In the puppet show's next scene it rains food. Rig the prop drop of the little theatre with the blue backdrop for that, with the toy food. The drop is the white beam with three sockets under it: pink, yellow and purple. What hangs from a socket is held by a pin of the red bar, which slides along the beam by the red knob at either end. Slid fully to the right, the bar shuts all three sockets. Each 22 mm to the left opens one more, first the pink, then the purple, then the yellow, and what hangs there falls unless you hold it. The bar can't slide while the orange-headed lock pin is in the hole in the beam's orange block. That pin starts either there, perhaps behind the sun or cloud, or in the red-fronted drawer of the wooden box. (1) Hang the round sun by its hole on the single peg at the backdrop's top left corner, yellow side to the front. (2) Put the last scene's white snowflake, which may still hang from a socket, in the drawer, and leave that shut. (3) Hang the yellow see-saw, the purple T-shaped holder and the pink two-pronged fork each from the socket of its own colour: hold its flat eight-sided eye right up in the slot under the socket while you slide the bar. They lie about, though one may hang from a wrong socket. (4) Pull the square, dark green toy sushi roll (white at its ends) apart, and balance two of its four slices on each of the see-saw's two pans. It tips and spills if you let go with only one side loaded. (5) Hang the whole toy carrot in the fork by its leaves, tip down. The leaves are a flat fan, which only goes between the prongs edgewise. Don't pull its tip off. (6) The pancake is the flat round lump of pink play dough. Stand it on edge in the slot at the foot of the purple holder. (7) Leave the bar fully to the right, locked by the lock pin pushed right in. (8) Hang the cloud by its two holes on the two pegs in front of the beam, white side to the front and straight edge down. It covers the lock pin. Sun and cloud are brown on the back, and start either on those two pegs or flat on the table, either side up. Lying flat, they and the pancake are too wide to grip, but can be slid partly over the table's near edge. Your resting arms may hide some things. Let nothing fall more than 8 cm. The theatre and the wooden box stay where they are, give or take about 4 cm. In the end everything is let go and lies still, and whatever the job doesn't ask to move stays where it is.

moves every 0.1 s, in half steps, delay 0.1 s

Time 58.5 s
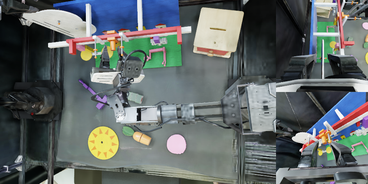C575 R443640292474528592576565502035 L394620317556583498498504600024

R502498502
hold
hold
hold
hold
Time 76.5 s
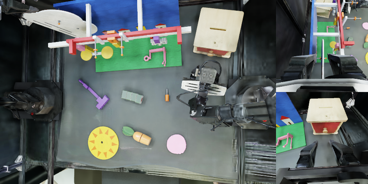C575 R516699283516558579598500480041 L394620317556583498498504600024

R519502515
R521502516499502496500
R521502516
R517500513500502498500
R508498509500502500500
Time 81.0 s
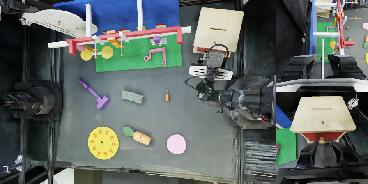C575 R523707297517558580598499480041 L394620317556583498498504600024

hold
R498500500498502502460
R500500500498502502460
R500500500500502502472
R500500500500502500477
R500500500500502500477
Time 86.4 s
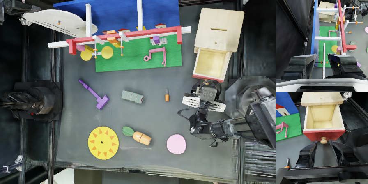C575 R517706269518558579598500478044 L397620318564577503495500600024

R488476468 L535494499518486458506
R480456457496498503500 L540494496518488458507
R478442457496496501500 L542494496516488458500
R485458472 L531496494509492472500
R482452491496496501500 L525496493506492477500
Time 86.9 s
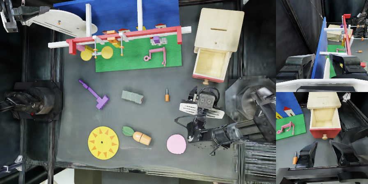C575 R514699262516559579598501480044 L405619319582553520484489598033

R477442506496494501500 L526498495508492476500
R472428514496494501500 L529498494509492472500
R472426524498494502495 L530496496509490472505
R473424528498496502495 L528498499507486474505
R473424532498496502500 L528498499508486476500
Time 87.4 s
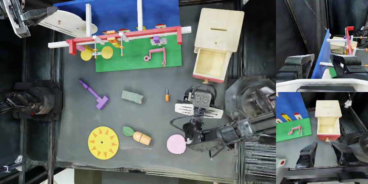C575 R509683264511561578599500486040 L412618318589534530473486595037

R478444525 L522500498505490483500
R478442525499496504500 L518500501505488483500
R476436525 L519498504505484483500
R473424530498494502500 L523496504508482480500
R479442527 L517500503506488487500
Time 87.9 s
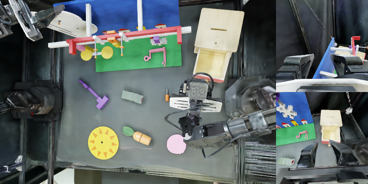C575 R505669269508562578599499490039 L417617319589519541461486591037

R476440525499496504500 L517500505506484489506
R474434525498496502500 L518500511506480491506
R471422530499494504500 L527500511508478488500
R476442525 L522504508507484493500
R477440527499496504495 L516504507505486495500
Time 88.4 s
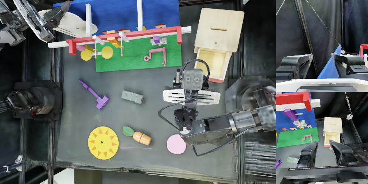C575 R501657274505563577600500494039 L421615320585509552449485585042

R475432527498494502495 L511496506506488497500
R472420534499494504500 L513490504506488497500
R479440527499496506500 L513494502504492499500
R479440530499496506500 L513488502506490497500
R476434535499494504500 L513484504506486497500
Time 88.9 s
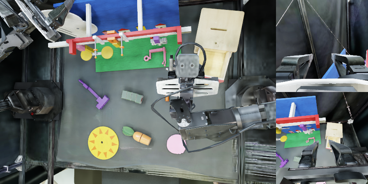C575 R497643279501565576600500498035 L423613322580502560441483579043

R477432539499494504500 L515478501505486495500
R478450545499494504500 L524466495508478488505
R479466549499492504500 L531454492513468485505
R486498554 L539450478515462485506
R490524553500498500500 L538448466515460483500
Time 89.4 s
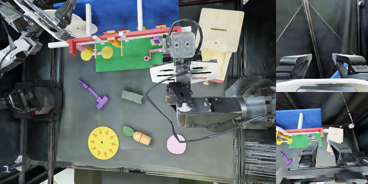C575 R494635288497566575600501503035 L429607321567492574426483565048

R494532544 L536462452511458484500
R495530538 L532474443509458482500
R494520523 L526498434505460483500
R492512514 L521516431501462484500
R493508507 L512516447499472486500
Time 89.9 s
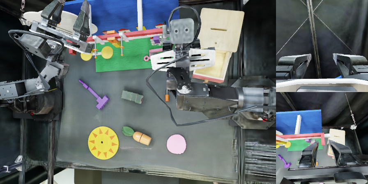C575 R494639294498566575600501502035 L436606309539483590408490538050

R495506505 L507526452498478488500
R495504505 L502540455496478491500
R495504507 L503552453495476493500
R495504507 L505532462499486494500
R495502505 L500536467499488496500
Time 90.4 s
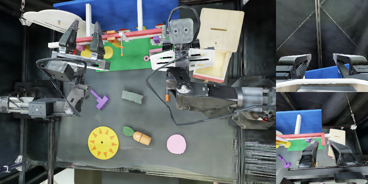C575 R494639294497566575600501503035 L437617299523486596403496522050

R495504505 L494548471497486496500
R495504505 L492560467497484496500
R495504507 L496546468500488498500
R495504505 L493544473500490500500
R495504505 L488548478500490500500
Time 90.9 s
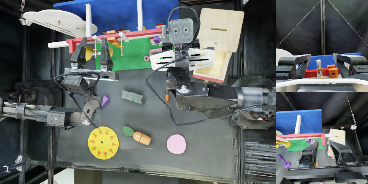C575 R494639294497566575600501503035 L436629294512489599401498512050

R495504505 L485556476500490502500
R495504507 L485560474501490504500
R495504505 L479564476503488504500
R497502505 L475568476502488502500
R499502504 L471570477505488503500
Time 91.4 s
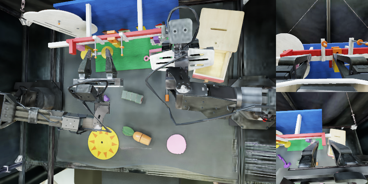C575 R493639294497566575600501503035 L432642289504491599400497503050

R499502504 L480548481505494503500
R499502504 L475548485505494503500
R497500505 L466554484506494501500
R499500504 L460564483506494501500
R499500504 L469546486506496501500
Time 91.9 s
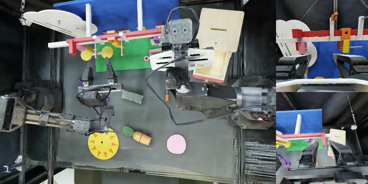C575 R493640294497566575600501503035 L426655286496489599400497496050

R499500504 L464544491508500500500
R499500504 L458546494508502500500
L456548494508502500500
L466534494506502501500
L471524506506504501500
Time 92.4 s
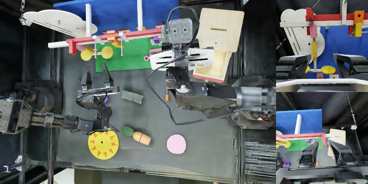C575 R493640294497566575600501503035 L418667284494486599400498494050

L474516513506506499500
L477512517506506499500
L481506516504504497500
L487500515
L491494516
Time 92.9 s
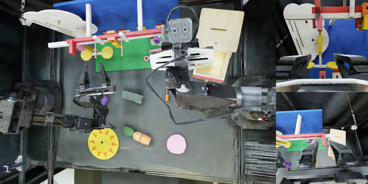C575 R493640295497566575600501503035 L413671286497484599400499496050

L493490518504504497500
L492488522
L492486522
L493486518
L496488511
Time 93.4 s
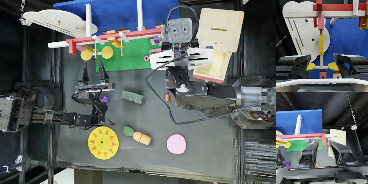C575 R493640295497566575600501503035 L412672289497483599400499497050

L499490506
L499490504
L499490504
L499492504
L499490504
L499490504
L499490504
L499490504
L499490504
L499490504
L499490504
L499492504
L499496504
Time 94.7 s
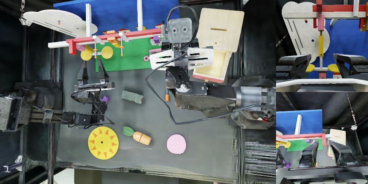C575 R493640295497566575600501503035 L412671289498483598400500498050

hold
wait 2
L494490511
L492480524
L492480530
L495486527
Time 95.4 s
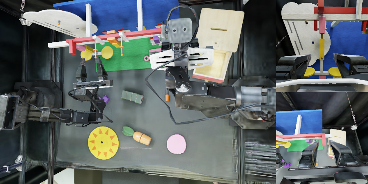C575 R493640295497566575600501503035 L411668292498483598400501498050

L496492523
L499494518
L498496513
L500498512
L498498513
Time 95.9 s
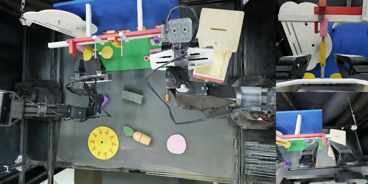C575 R493640295497566575600501503035 L411667297498483598400502498050

L499498516
L500498510
L501500506
L504502499
hold
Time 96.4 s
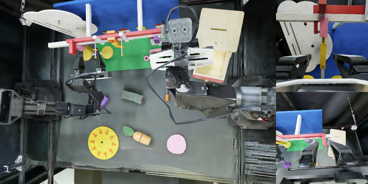C575 R493640295497566575600501503035 L411666299498483598400502498050

hold
hold
hold
hold
hold
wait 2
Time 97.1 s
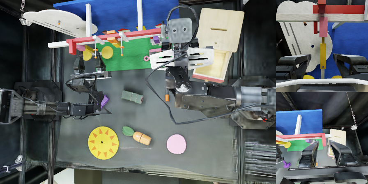C575 R493640295497566575600501503035 L411666299498483598400500498050

hold
hold
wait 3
L500498500500500500460
L500500500500500500460
L500500500500500500463
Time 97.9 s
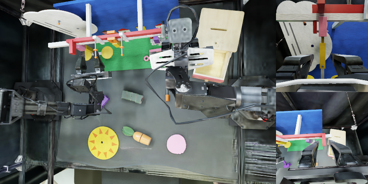C575 R493640295497566575600501503035 L411667299498483598400500498018

L500500500500500500482
L500500500500500500489
L500500500500500500489
L500500500500500500489
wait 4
L500496500
L500492500
L500492500
L500492500
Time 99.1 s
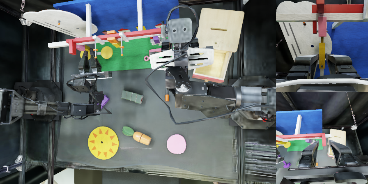C575 R493640295497566575600501503035 L411667299498483598400499498012

L498492500
L498492500
L498494500
L498494500
L498494500
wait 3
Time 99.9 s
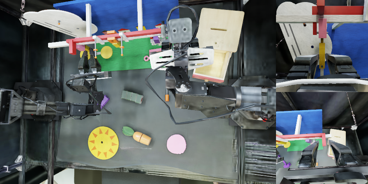C575 R493640295497566575600501503035 L411666299498482598400500498012

hold
hold
R500502500500500500466
R500500500502500500466
R500500500500500500480
R500500502500500498489
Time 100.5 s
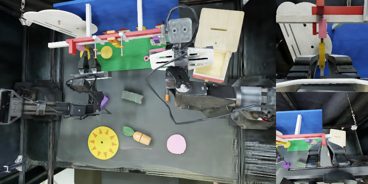C575 R493640295497566575600501503012 L411666299498483598400500498012

R500500502500500498489
R500500500500498500489
R492498500
R482500499
R475500499
R473500499
R475498499
R482500499
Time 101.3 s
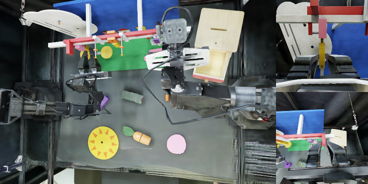C575 R490640295497566575600500503012 L411666299498483598400500498012

R482500499
R479500498
R482498499
R488498500
R494500499
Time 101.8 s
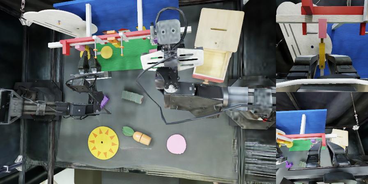C575 R487640294497566575600500503012 L411666299498483598400500498012

R498500500
R502498502
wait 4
L500518500
L500534500500500502490
L498548500
L498554500497498505490
L503548495489498504490
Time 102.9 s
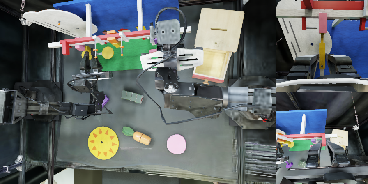C575 R487640294497566575600501504012 L411669299498482598400501498012

L511542492482498501490
L525536481469500500490
L537530470461502497490
L547526458455504497490
L554524453452504495490
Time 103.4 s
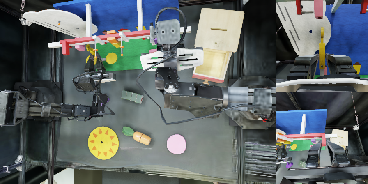C575 R487640294497566575600500504012 L414677295496504600400499496012

L559524446453504497490
L564524441451504497490
L564524439451504497490
L564524439451504497490
L562524441453504497490
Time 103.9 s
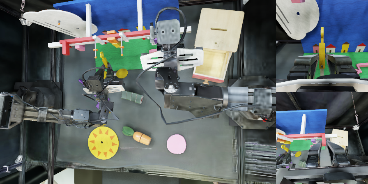C575 R487640294497566575600500504012 L424682285496536593400497497012

L562524443453504499490
L563526445453504499490
L563524447453502497490
L567526448452502495490
L571526448452502495490
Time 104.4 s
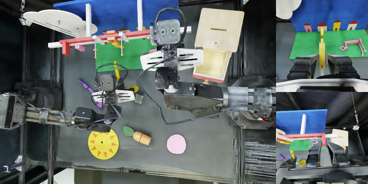C575 R487640294497566575600500504012 L435687273497566575400496499012

L575526445454504493490
L577528444456502492490
L561520458468502494490
L559522458470502494490
L564524453466502492490
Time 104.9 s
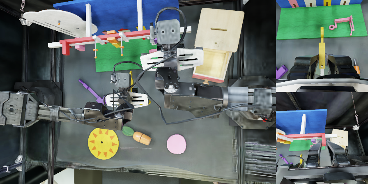C575 R487640294497566575600500504012 L448693261499586550400499501012

L555520459470502494490
L557522456466502492490
L562524451462502493490
L560524452458500492490
L553522457456500494490
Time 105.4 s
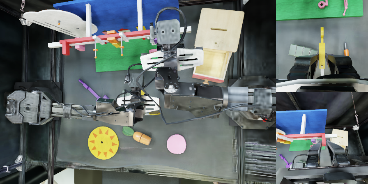C575 R487640294497566575600500504012 L457698251501596528400500501012

L543522469464500493490
L533528481472500493490
L522538490485500495490
L513544493491500498490
L505544495
